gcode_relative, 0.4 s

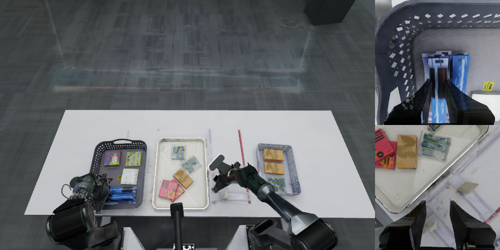R 221 -152 123, 29 27 -92, 71 -70 2, 37. L 163 356 47, 1 1 -100, 100 2 1, 19. Camera -84 -18 1031, 54 0 -84, -1 -100 -1

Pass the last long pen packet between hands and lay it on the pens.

T1 G91 G1 X2.4 Y-10.8 Z0.2 A-0.1 B0.1 C-0.5 S38.0
T2 G91 G1 X-0.4 Y1.0 Z-4.2 A0.0 B0.0 C0.0 S5.8
